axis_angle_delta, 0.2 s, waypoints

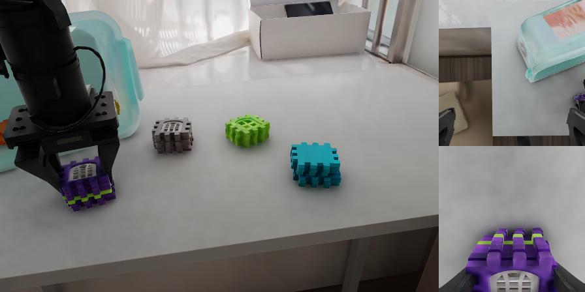R 235 141 25, 9 0 -100, 22 -98 2, 46. L 272 363 313, 47 3 -88, 3 -100 -1, 90. Camera -101 6 251, 86 -6 -51, -9 -99 -4

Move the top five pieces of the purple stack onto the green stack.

right position: 0.0 0.0 0.0; gripper: 3.7
left position: 0.0 0.0 0.0
